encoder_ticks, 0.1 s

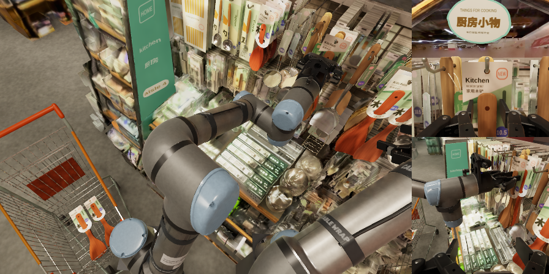R joints -147 -61 -100 -112 148 -94, 219 -415 1416, 69 49 -53, 57 -82 -1, 88. L joints -132 -115 -89 25 99 0, 541 -350 1388, 84 -54 0, -54 -84 0, 43. Camera -125 8 1884, 55 3 -84, 7 -100 1
377,1349,915,769,3729,981,88,552,739,1032,2327,3175,2046,43

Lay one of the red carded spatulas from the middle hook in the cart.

377,1349,915,769,3729,981,88,551,738,1035,2324,3176,2052,4
